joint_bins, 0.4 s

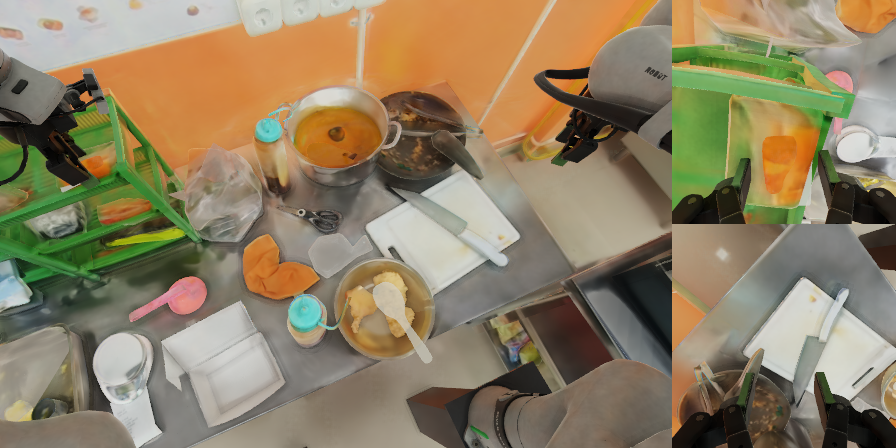R joints 22 -10 -52 -121 -8 114 110, 437 -585 303, 0 1 -100, -71 71 1, 58. L joints -10 29 13 -65 -6 93 82, 697 283 366, 0 0 -100, -98 -19 0, 62. Camera 215 3 878, 38 -16 -91, -38 -92 0

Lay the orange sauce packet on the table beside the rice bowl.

128 128 128 128 129 128 127 164 128 129 128 130 128 126 128 13
